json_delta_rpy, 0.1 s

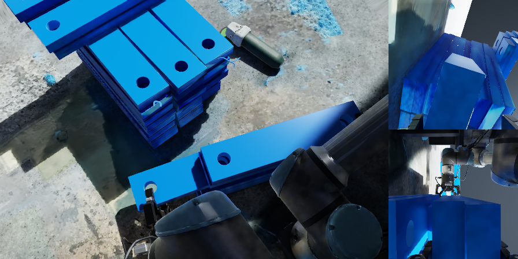R 204 -657 182, 27 96 1, 0 -1 100, 69. L 383 -23 138, 93 -38 -1, 12 27 95, 87. Camera 121 13 1100, 34 -24 -91, -57 -82 0

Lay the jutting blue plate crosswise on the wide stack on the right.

{"right": {"position": {"x": -0.2, "y": -0.2, "z": 0.3}, "grip": 0.32}, "left": {"position": {"x": 0.0, "y": -0.1, "z": 1.4}}}
